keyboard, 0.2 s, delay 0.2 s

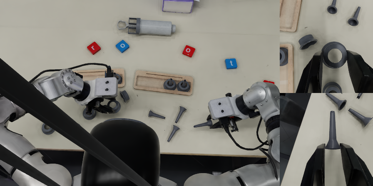R 196 897 309, -57 81 -13, -26 -2 97, 21. L -76 885 356, 63 78 -3, -3 -2 -100, 31. Camera 955, 0 91 40, 100 0 0

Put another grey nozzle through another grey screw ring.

R> a25 r4 w5 k1 e1 j5 x11 L> d6 r11 s1 q1 l2 x11
